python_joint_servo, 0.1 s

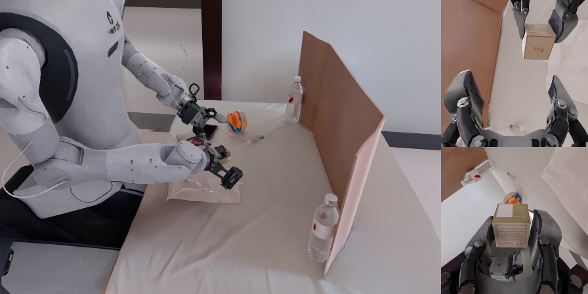R joints -93 -99 73 -83 -12 33 38, 397 121 149, 40 77 -49, -57 -21 -80, 45. L joints 116 -51 -69 -109 123 -5 0, 365 191 199, 78 -47 -42, -58 -27 -77, 93. Camera 507 -775 827, -11 81 -57, 99 14 0
right.servo_j([-1.616, -1.720, 1.270, -1.448, -0.211, 0.568, 0.660])
right.gripper.move(0.045)
left.servo_j([2.020, -0.883, -1.208, -1.908, 2.149, -0.079, 0.000])
left.gripper.move(0.093)

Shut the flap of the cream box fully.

right.servo_j([-1.512, -1.601, 1.199, -1.406, -0.260, 0.527, 0.796])
right.gripper.move(0.040)
left.servo_j([2.169, -0.948, -1.284, -2.012, 2.068, -0.029, -0.195])
left.gripper.move(0.100)
